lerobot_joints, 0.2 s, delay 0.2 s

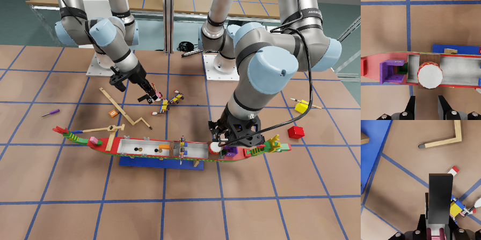R joints 100 -95 134 -142 -66 67, 373 -61 150, 11 44 -89, -80 -49 -35, 24. L joints -94 -108 -88 -74 90 -5, 598 201 220, -1 0 -100, 1 -100 0, 30. Camera 816 17 706, -50 7 -86, 2 100 6
{"right_j1.pos": 99.8, "right_j2.pos": -95.0, "right_j3.pos": 134.4, "right_j4.pos": -142.5, "right_j5.pos": -65.6, "right_j6.pos": 67.5, "right_grip.pos": 28, "left_j1.pos": -94.2, "left_j2.pos": -107.8, "left_j3.pos": -88.2, "left_j4.pos": -73.9, "left_j5.pos": 90.4, "left_j6.pos": -4.6, "left_grip.pos": 33}

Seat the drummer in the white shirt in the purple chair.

{"right_j1.pos": 87.6, "right_j2.pos": -102.3, "right_j3.pos": 139.5, "right_j4.pos": -150.2, "right_j5.pos": -58.5, "right_j6.pos": 99.5, "right_grip.pos": 1, "left_j1.pos": -94.2, "left_j2.pos": -107.8, "left_j3.pos": -88.2, "left_j4.pos": -73.9, "left_j5.pos": 90.4, "left_j6.pos": -4.6, "left_grip.pos": 34}
